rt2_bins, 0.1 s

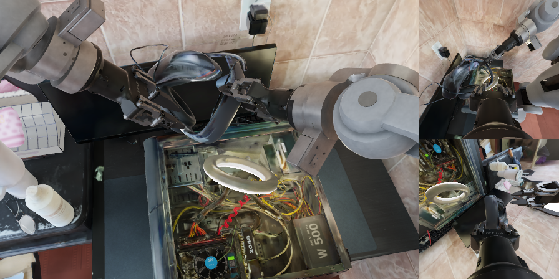R 477 -28 495, 67 44 -60, 19 68 71, 47. L 433 76 515, -3 -65 -76, -99 -8 10, 39. Camera 103 76 984, 50 -9 -86, -17 -99 0

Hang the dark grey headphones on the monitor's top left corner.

0 128 130 128 127 128 130 249 128 126 129 128 130 127 160
